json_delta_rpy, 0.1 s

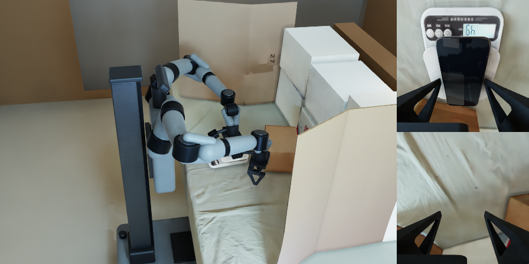R 386 -257 113, -1 0 -100, 43 90 -1, 89. L 347 25 46, 1 -1 -100, -9 100 -1, 89. Base. Camera -64 -1545 1242, 13 81 -56, 99 -16 0

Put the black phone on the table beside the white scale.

{"left": {"position": {"x": -0.5, "y": 0.0, "z": 0.5}, "rotation": {"roll": 0.0, "pitch": 0.2, "yaw": 0.0}, "grip": 1.00}}
